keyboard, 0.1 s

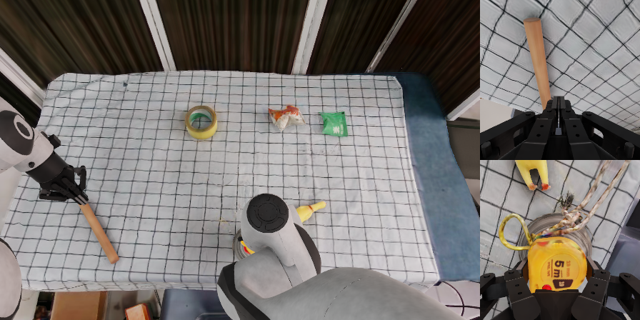R 42 799 119, 0 100 0, 33 0 -94, 64. L -428 749 229, 30 89 -35, 82 -5 57, 1. Camera 866, -1 91 41, 100 1 0

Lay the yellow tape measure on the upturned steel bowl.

R> x40 L> a3 x1
